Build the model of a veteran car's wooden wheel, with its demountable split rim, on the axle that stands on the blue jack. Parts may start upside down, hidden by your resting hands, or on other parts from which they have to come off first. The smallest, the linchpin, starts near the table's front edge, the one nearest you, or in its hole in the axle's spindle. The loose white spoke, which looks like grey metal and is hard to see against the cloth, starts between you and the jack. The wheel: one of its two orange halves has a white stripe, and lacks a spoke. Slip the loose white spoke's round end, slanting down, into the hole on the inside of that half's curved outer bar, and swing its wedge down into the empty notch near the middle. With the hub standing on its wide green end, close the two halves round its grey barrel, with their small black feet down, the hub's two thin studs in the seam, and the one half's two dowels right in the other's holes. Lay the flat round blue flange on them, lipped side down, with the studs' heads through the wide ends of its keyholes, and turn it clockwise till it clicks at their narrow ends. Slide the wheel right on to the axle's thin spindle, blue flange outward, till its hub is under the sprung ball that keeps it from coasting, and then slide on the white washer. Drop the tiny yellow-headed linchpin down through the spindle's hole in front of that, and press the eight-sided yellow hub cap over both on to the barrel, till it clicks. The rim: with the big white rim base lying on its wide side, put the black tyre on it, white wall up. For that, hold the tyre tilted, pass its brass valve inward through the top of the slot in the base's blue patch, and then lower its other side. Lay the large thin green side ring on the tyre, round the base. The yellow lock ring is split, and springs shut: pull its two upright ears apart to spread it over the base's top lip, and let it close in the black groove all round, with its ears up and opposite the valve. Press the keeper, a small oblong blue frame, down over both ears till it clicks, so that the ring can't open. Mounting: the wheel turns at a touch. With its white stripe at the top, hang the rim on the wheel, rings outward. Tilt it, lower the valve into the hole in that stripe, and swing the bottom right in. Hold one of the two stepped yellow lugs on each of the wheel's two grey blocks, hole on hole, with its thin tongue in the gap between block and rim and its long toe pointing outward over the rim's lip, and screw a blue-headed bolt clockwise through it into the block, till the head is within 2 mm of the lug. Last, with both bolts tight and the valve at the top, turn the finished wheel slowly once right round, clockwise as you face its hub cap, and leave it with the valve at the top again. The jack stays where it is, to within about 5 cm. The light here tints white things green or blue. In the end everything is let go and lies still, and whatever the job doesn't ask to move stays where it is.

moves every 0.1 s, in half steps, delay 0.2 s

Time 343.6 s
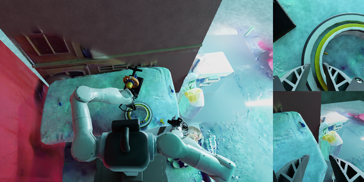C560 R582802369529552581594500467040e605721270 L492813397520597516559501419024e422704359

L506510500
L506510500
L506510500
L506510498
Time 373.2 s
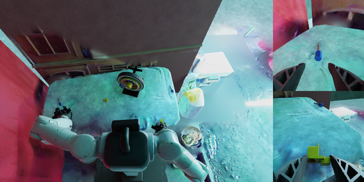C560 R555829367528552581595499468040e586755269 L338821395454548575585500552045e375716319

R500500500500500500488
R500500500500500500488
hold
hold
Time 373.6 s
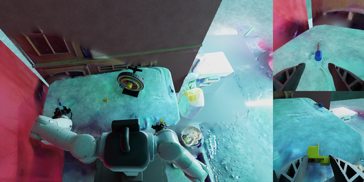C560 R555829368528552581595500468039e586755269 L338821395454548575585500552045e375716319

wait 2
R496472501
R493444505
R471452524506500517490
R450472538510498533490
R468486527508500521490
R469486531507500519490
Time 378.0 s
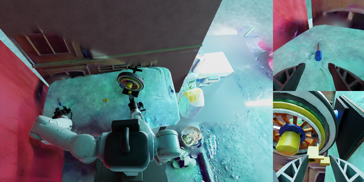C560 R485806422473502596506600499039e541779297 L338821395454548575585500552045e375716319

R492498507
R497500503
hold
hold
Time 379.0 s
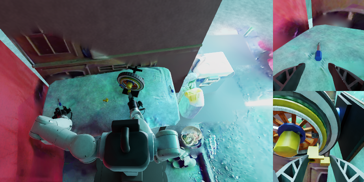C560 R483806425473500596503600501039e540779299 L338821395454548575585500552045e375716319

R502500512
R502500512
R502500512
R502500512
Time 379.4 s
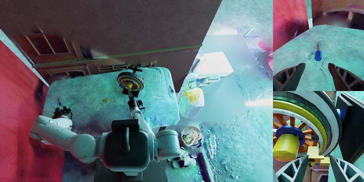C560 R484806427474500597502600501039e539779301 L338821395454548575585500552045e375716319

R502498510
R501498508
R502500510
R502502512
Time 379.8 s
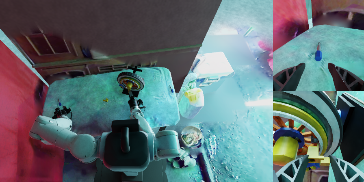C560 R484806429474500597502600501039e538779303 L338821395454548575585500552045e375716319

R504500509
R504500509
R502502510
R501502508
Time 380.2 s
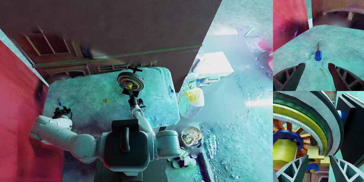C560 R485806431474500597502600501039e538779304 L338821395454548575585500552045e375716319

R501500508
R504500511
R503498507
R501498508
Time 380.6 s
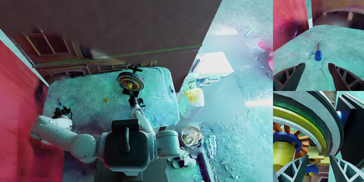C560 R485807433474500597502600501039e538779306 L338821395454548575585500552045e375716319

R502500510
R501500508
hold
hold
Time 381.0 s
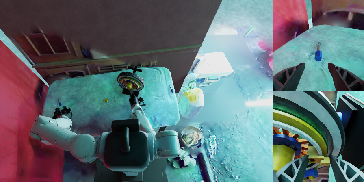C560 R486807434474500597502600501039e538779307 L338821395454548575585500552045e375716319

hold
hold
R500498500500500500514
R500498500500500500513
R500498500500500500509
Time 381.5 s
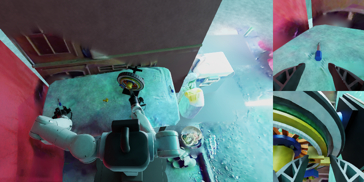C560 R486807435474500597502600501041e538779307 L338821395454548575585500552045e375716319

hold
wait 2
R505500490
R507500478
R510504464
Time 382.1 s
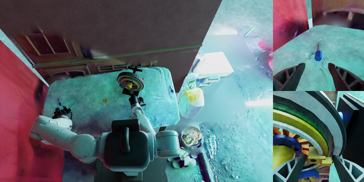C560 R486806434474500597502600501051e538779307 L338821395454548575585500552045e375716319

R510504460
R509504467
R505502473
R503500475
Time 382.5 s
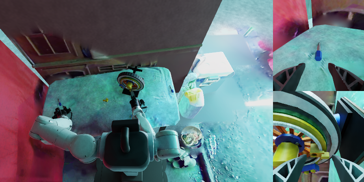C560 R488806429474500597502600501051e540779301 L338821395454548575585500552045e375716319

R504502477
R504502481
R501502487
R501502487
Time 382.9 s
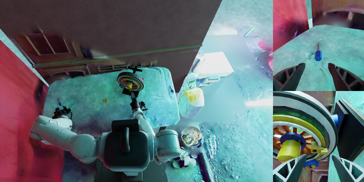C560 R489806424474500597502600501051e542779297 L338821395454548575585500552045e375716319

R501500487
R501500487
R502500489
R501502491
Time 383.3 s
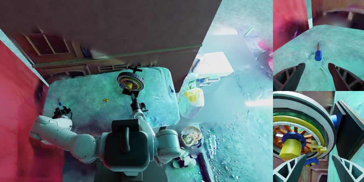C560 R490806421474500597502600501051e543779295 L338821395454548575585500552045e375716319

R499502496
hold
hold
R507498495501494485500
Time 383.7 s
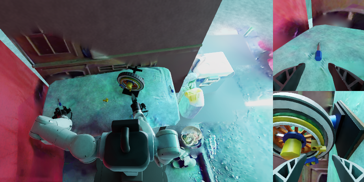C560 R490807420474500597502600500051e543779293 L338821395454548575585500552045e375716319

R515498490499490470500
R535498491499490464500
R544498492499490464500
R558500495500490466500
R567502496499490468500
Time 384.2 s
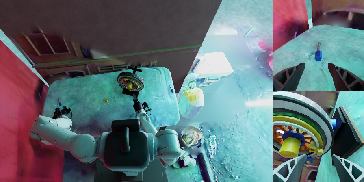C560 R494807419469506595520598500051e551779293 L338821395454548575585500552045e375716319

R549502499499494479500
R547502499500494483500
R559506499500492477500
R570508504499494475500
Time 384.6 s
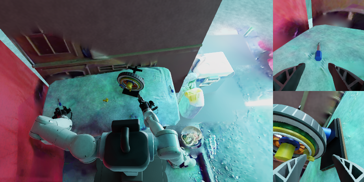C560 R506807418465514593542591502051e565775292 L338821395454548575585500552045e375716319

R565506503500494478500
R569506502500494477500
R574508502500494477500
R544504503499496487500
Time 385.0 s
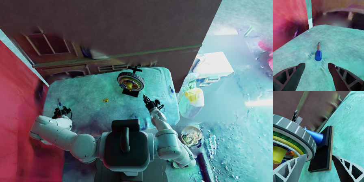C560 R520809419463521591556583504051e574770293 L338821395454548575585500552045e375716319

R544506503499496485500
R559510503499494481500
R576508508500494477500
R548508503499496485500
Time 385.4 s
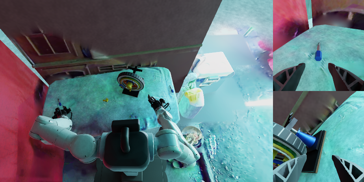C560 R530810419463526589566575506051e581766293 L338821395454548575585500552045e375716319

R546506504499496487500
R559512503497494482500
R578512507498496477500
R547506506499498487500
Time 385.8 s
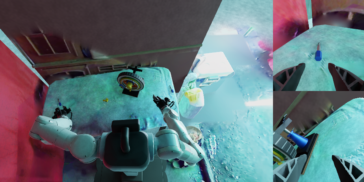C560 R542811420462531587574566508051e587761294 L338821395454548575585500552045e375716319

R546506508499496485500
R559508508499494479500
R577508511500494477500
R545506506499496487500
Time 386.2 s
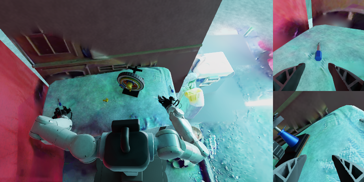C560 R553813421464536586582557510051e592757296 L338821395454548575585500552045e375716319

R548506508501496485500
R559510510500494477500
R570512514497494475500
R563510513497492475500
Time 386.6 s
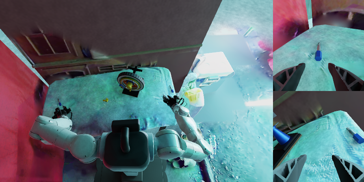C560 R565815423466541585588545514051e595753299 L338821395454548575585500552045e375716319

R561510513499494475500
R550510513500494478500
R538510511499494479500
R532506511499496479500
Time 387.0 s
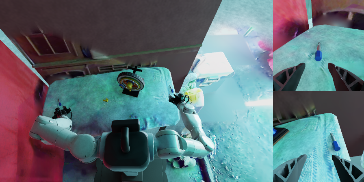C560 R577817426470548583594529518051e598750303 L338821395454548575585500552045e375716319

R526504512500496483500
R521506509499496485500
R515504507498496490500
R511502507498496490500
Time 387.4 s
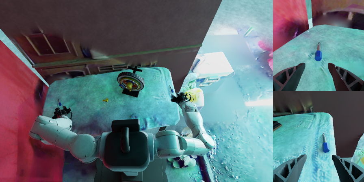C560 R583818428473552581596516522051e598748306 L338821395454548575585500552045e375716319

R511504507499498487500
R509504507499498487500
R507504508499496487500
R510504509499496485500
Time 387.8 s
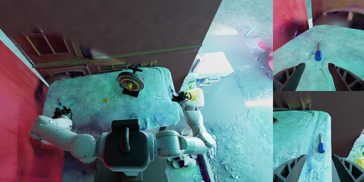C560 R585818429475554580597509524051e598748307 L338821395454548575585500552045e375716319

R509504507498498490500
R505502502
hold
hold
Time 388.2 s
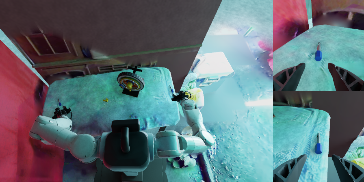C560 R587819431478556580597501526051e598748309 L338821395454548575585500552045e375716319

hold
L495506508500500500489
L490512519500502500489
L490514523500504500493
L488512519
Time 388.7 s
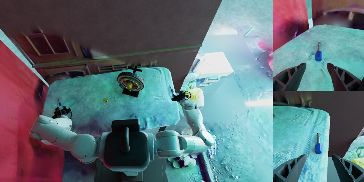C560 R587819431478556580597501526051e598747309 L337821396455548575586500552038e375717319

L489510517499502503500
L491510516499504503500
L492510514
L493508509
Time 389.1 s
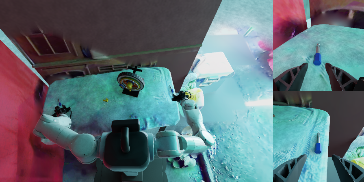C560 R587819431478557579597501526051e598747309 L335823400456548576586500550034e377720322

L495506510
L495508510
L495508510
L495506508
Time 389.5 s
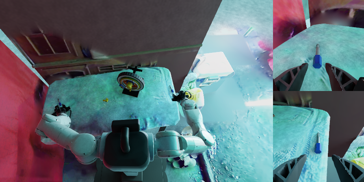C560 R587819431478557579597501526051e598747309 L334825402456547576587501549034e378722323

L497504508
L498506507499502498500
L498506507
L496504506
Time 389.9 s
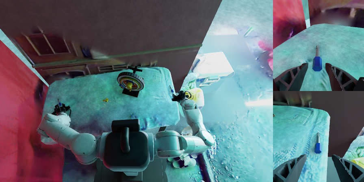C560 R587819431478557579597501526051e598747309 L333826404457548577587501549034e379724325

L498504507
L498506505
L498504505
L500504504
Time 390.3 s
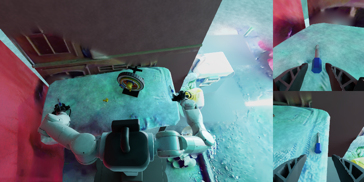C560 R587819431478557579597501526051e598747309 L332827405457548577587500548034e380725325

L500504504
L498506505
L498506507
L498504507
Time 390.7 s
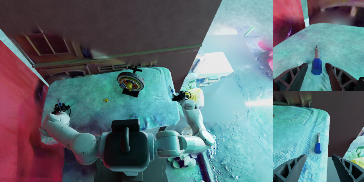C560 R587819431478557579597501526051e598747309 L332827406457548577587500548034e380726326

L498504505
hold
hold
L503502501500500500473
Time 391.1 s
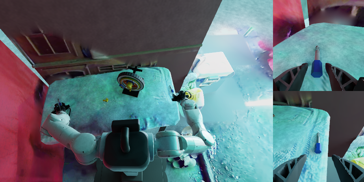C560 R587819431478557579597501526051e598747309 L331828407457548577587500548034e381728326

L503502501500500500473
L502502499500500500486
L500500500500500500490
L500500500500500500490
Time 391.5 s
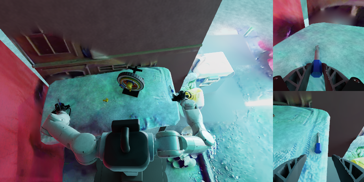C560 R587819431478557579597501526051e598747309 L331828408457548577588500548019e381728326

L500500500500500500490
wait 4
L503470497
L505442496
L523422481
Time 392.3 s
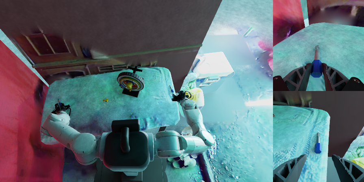C560 R587819431478557579597501526051e598747309 L331827407458548577588501548019e380726325

L546420463
L558424455
L563424457
L563426457
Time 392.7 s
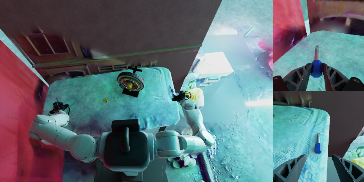C560 R587819431478557579597501526051e598747309 L336812402457548576587502549019e374712316

L551434466
L541454478
L548442473e512420515
L554426462e526384535
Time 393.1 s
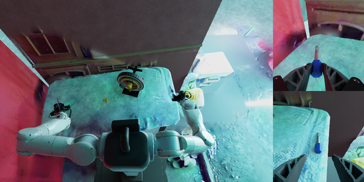C560 R587819431478557579597501526051e598747309 L346799393457548576587501549019e369703298

L534454476
L514490491
hold
hold
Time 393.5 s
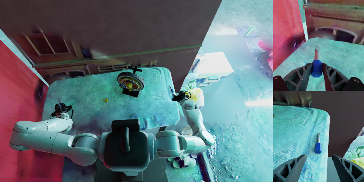C560 R587819431478557579597501526051e598747309 L353789387458548577588500548019e372688301

hold
L501498504e500502500
L509500512502504499490e500502506
L519502521502508499490e501502515
L527502531499512498490e504500522
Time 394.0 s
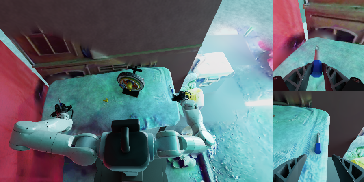C560 R587819431478557579597501526051e598747309 L353789387457548577588500548019e372688301

L539504541500516496490e506500528
L551510549500518496490e507506536
L565516552500522494490e507510542
L583520556498526490490e511514545
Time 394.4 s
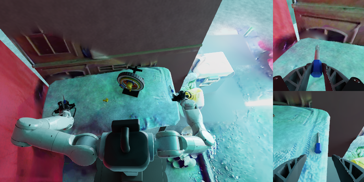C560 R587819431478557579597501526051e598747309 L360789394465548581591498540019e373688305

L598528555499526487490e512520549
L615534555500528483490e513528553
L630540549499530479490e513536553
L642542542498530477490e515542552
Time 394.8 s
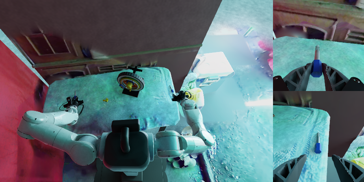C560 R587819431478557579597501526051e598747309 L380794407487550586597489521019e375692316

L654544534498528473490e517550549
L663542524499528468490e519558544
L665538512497526465490e519564540
L662532505497522463490e521568533
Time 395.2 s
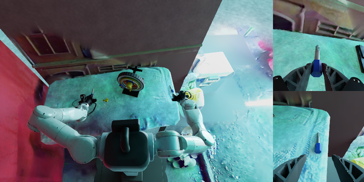C560 R587819431478557579597501526051e598747309 L407800415512550586596474502019e378700326

L658524498498518462490e521574526
L647518492498514460490e522576517
L632510488495510459490e521574511
L617502488496508461490e520570503
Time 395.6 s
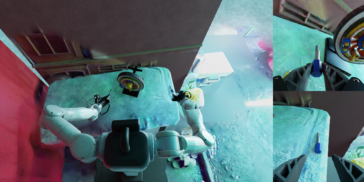C560 R587819431478557579597501526051e598747309 L446807417542542580582445486019e383716333

L600498488498504462490e521568499
L579496489498500467490e519562493
L564494493498500471490e515554490
L549492494498498473490e515546488
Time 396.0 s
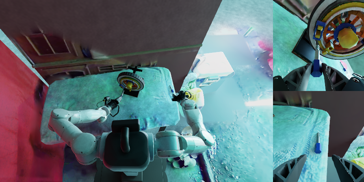C560 R587819431478557579597501526051e598747309 L468806415556531577565426483019e387729334

L533496496499496479490e511538489
L521498499499498485490e507526491
L511498500499498492490e504514494
Le501506497
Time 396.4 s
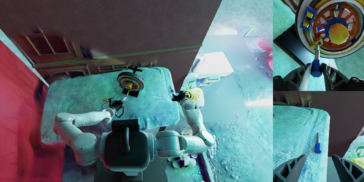C560 R587819431478557579597501526051e598747309 L480805413560520578549414484019e390739332

hold
hold
hold
hold
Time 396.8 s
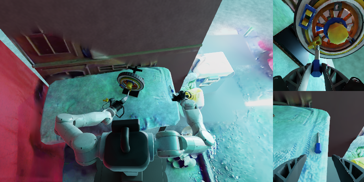C560 R587819431478557579597501526051e598747309 L481804413560519578547413485019e391740332

L501500502
L500498506499502498490
L501498508
L499498509
L503498507501502497490
L501498508
L500500506
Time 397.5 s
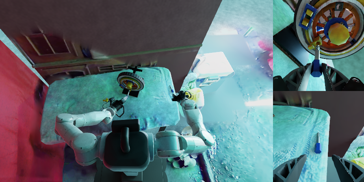C560 R587819431478557579597501526051e598747309 L481804415561518577545412485019e391740332

L502500506
L503500507
L501500508
L501498508
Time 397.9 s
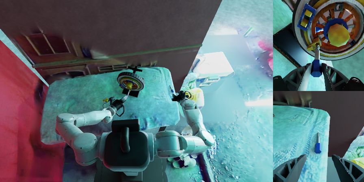C560 R587819431478557579597501526051e598747309 L481804416561518577545412485019e392741332

L501498508
L501496508
L501496508
L503498507
